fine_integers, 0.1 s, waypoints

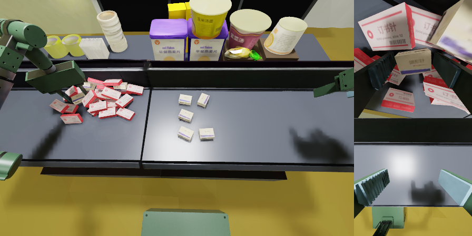R 624 -408 191, 37 0 -93, -1 -100 0, 86. L 728 486 26, -1 1 -100, 41 -91 -2, 67. Base. Head 14 41. Camera 365 32 520, 46 3 -89, 2 -100 -2
62377,-40755,19101,-30825,95,-5864,8585,72777,48560,2601,-30567,-6521,85,6679,0,0,0,2455,7133

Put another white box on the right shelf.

62377,-40824,19072,-30827,260,-5816,8583,72809,48519,2449,-30585,-6718,34,6548,0,0,6,2383,6959
